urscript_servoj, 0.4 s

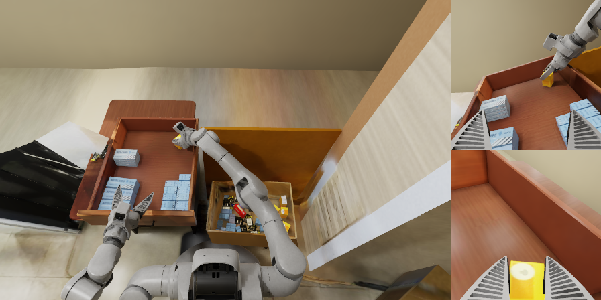R joints 26 10 -52 -49 30 -61 15, 729 234 66, 53 50 -68, 78 -60 18, 51. L joints 101 33 -121 -168 -129 68 19, 328 333 226, 93 0 -38, -11 -96 -26, 119. Camera -89 -10 1136, 57 -2 -82, 0 -100 2
servoj([0.4522, 0.1808, -0.9133, -0.8564, 0.5181, -1.0624, 0.2644]) # right
rq_move(146) # right
servoj([1.7563, 0.5778, -2.1038, -2.9260, -2.2547, 1.1939, 0.3317]) # left
rq_move(2) # left

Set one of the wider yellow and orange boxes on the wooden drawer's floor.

servoj([0.4559, 0.1797, -0.9151, -0.8593, 0.5176, -1.0590, 0.2639]) # right
rq_move(152) # right
